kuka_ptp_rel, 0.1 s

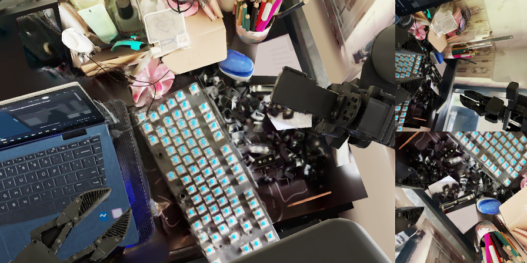R joints -37 -60 47 -132 -139 81 -88, 291 -212 161, 28 -1 -96, 74 -63 22, 29. L joints 64 44 22 -142 24 0 -36, 239 137 219, 46 -83 -32, -88 -48 -1, 37. Camera 160 40 1065, 17 -5 -98, -31 -95 0

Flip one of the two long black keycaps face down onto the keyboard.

R: PTP_REL {A1 -6.63, A2 2.40, A3 7.91, A4 3.10, A5 0.17, A6 2.70, A7 0.65}
R: GRIP(28.4)
L: PTP_REL {A1 -5.70, A2 4.91, A3 -3.44, A4 2.33, A5 1.78, A6 -0.17, A7 -3.39}
L: GRIP(36.1)
